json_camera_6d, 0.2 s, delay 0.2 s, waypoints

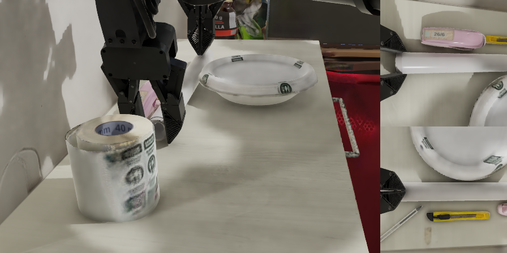R 23 -160 964, 0 97 26, -98 -5 20, 1. L -47 6 667, 10 73 68, 98 6 -20, 34. Camera 286, -3 -92 -40
{"right": {"position": [0.023, -0.160, 0.964], "rotation": [-0.203, 0.252, -0.946, -0.979, -0.048, 0.198], "gripper": 0.001}, "left": {"position": [-0.047, 0.006, 0.667], "rotation": [0.183, -0.685, 0.706, 0.978, 0.056, -0.199], "gripper": 0.034}}

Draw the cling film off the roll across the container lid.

{"right": {"position": [0.047, -0.200, 0.941], "rotation": [-0.203, 0.253, -0.946, -0.979, -0.047, 0.198], "gripper": 0.000}, "left": {"position": [-0.047, 0.005, 0.667], "rotation": [0.179, -0.684, 0.707, 0.979, 0.050, -0.199], "gripper": 0.020}}
